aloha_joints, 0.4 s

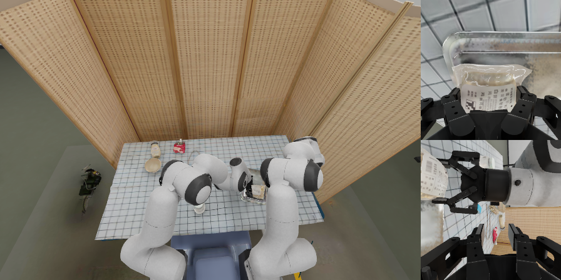R joints 9 39 -49 -111 69 64 70, 480 -318 195, -1 95 -30, 4 30 95, 35. L joints -20 38 -29 -117 -23 162 -144, 399 -254 44, -12 -43 -89, 98 -21 -3, 67. Camera -69 43 1153, 63 -2 -78, -1 -100 1
[-0.345, 0.662, -0.501, -2.044, -0.400, 2.830, -2.506, 0.79, 0.163, 0.685, -0.860, -1.945, 1.210, 1.124, 1.217, 0.41]

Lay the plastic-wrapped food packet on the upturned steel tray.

[-0.378, 0.689, -0.474, -2.013, -0.375, 2.853, -2.504, 0.32, 0.163, 0.685, -0.860, -1.945, 1.210, 1.124, 1.217, 0.41]
